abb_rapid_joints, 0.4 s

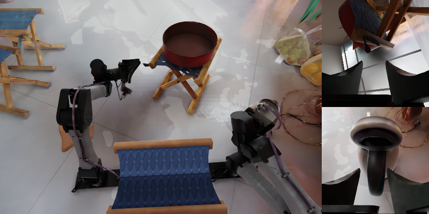R joints 22 21 27 -44 66 38, 167 -402 180, 63 -74 -25, -77 -64 -2, 60. L joints -6 119 73 58 78 113, 475 100 267, 9 -99 4, 57 2 -82, 51. Camera -141 16 850, 52 -2 -85, -6 -100 -2
T_ROB_R: MoveAbsJ [21.7,21.2,26.8,-44.2,66.4,37.6], vmax, fine, tool0;
T_ROB_R: g_MoveTo 59.8;
T_ROB_L: MoveAbsJ [-6.0,118.5,72.9,57.7,78.4,113.2], vmax, fine, tool0;
T_ROB_L: g_MoveTo 51.2;

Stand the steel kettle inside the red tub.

T_ROB_R: MoveAbsJ [21.8,20.2,23.7,-43.2,68.0,37.3], vmax, fine, tool0;
T_ROB_R: g_MoveTo 59.6;
T_ROB_L: g_MoveTo 52.0;
